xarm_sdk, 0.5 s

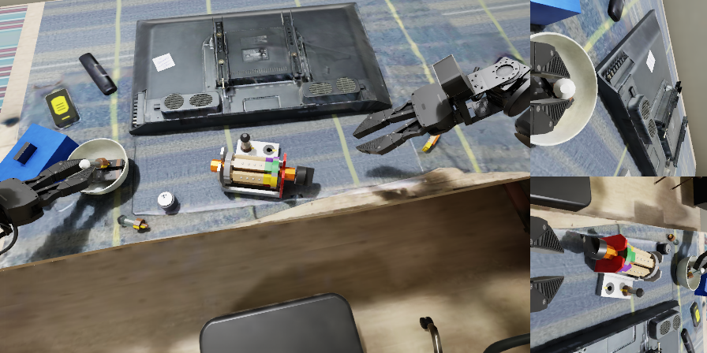R 458 -234 142, 7 71 -70, 100 -9 0, 28. L 531 393 78, 63 -60 -50, -69 -73 0, 25. Camera 184 30 691, 38 -7 -92, -17 -98 0
right.set_servo_cartesian([457.9, -233.9, 141.8, 179.8, -45.9, 84.8])
right.set_gripper_position(221)
left.set_servo_cartesian([530.7, 393.1, 77.5, 180.0, -60.2, -43.4])
left.set_gripper_position(196)

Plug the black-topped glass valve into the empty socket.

right.set_servo_cartesian([458.0, -233.8, 141.9, 179.8, -45.9, 84.9])
right.set_gripper_position(225)
left.set_servo_cartesian([529.7, 393.4, 88.1, 179.8, -60.1, -43.3])
left.set_gripper_position(277)
